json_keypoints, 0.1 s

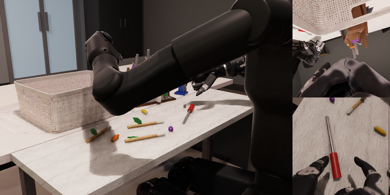R 382 -106 75, -9 75 -66, 94 27 19, 41, tips 6 88 172, 8 150 180, -12 101 122, -23 102 122, -37 101 124. L 566 102 212, -4 -92 -38, 96 -15 25, 39, tips 29 103 164, 31 165 168, 30 111 106, 50 114 101, 65 118 97. Camera -250 746 357, 69 -67 -28, -70 -72 0
{"right": {"points": [392.1, -195.1, 154.7, 352.9, -114.0, 69.7, 410.8, -97.2, 81.2], "thumb": [6.1, 88.2, 171.8], "index": [7.7, 150.0, 179.9], "middle": [-12.3, 101.4, 122.1], "ring": [-23.1, 101.9, 121.5], "little": [-37.0, 101.4, 123.6]}, "left": {"points": [571.4, 212.4, 258.6, 594.1, 97.4, 219.8, 538.1, 106.2, 205.1], "thumb": [29.1, 102.9, 163.8], "index": [30.8, 164.9, 168.2], "middle": [30.1, 111.2, 106.3], "ring": [49.6, 113.9, 101.0], "little": [65.3, 117.6, 96.8]}}

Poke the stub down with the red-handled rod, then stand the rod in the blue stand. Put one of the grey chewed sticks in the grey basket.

{"right": {"points": [402.0, -189.4, 162.9, 358.1, -118.3, 71.8, 412.9, -98.5, 79.9]}, "left": {"points": [601.4, 176.0, 283.6, 615.2, 64.3, 233.8, 563.4, 76.9, 221.4]}}
